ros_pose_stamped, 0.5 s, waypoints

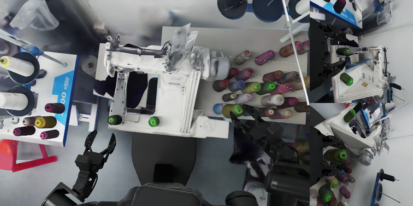R 321 -323 373, 70 41 -58, 51 -86 0, 56. L 210 275 346, 80 -14 -59, -17 -99 0, 75. Camera 296 3 1202, 7 5 -100, 1 -100 -5
right_pose: {position: {x: 0.3206, y: -0.3225, z: 0.3732}, orientation: {x: -0.858, y: -0.232, z: -0.442, w: 0.121}}
right_gripper: {position: 0.0559}
left_pose: {position: {x: 0.2097, y: 0.2753, z: 0.3462}, orientation: {x: 0.888, y: -0.077, z: 0.452, w: 0.038}}
left_gripper: {position: 0.0752}

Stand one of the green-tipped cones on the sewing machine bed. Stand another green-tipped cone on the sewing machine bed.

right_pose: {position: {x: 0.2599, y: -0.1495, z: 0.3772}, orientation: {x: -0.748, y: -0.482, z: -0.383, w: 0.247}}
right_gripper: {position: 0.0301}
left_pose: {position: {x: 0.2096, y: 0.2751, z: 0.3462}, orientation: {x: 0.888, y: -0.077, z: 0.452, w: 0.039}}
left_gripper: {position: 0.0759}
